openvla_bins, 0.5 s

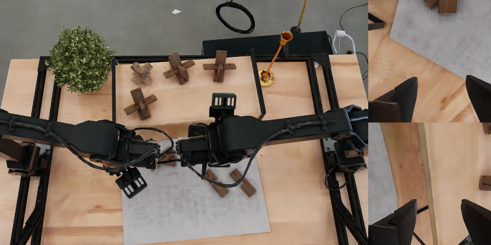R 86 -1 787, -4 -29 95, 4 -96 -29, 42. L -165 122 804, -3 35 94, 60 76 -26, 45. Camera 926, 1 -35 -94

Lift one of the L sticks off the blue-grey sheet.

128 146 134 112 147 59 137 128 128 128 128 128 128 148
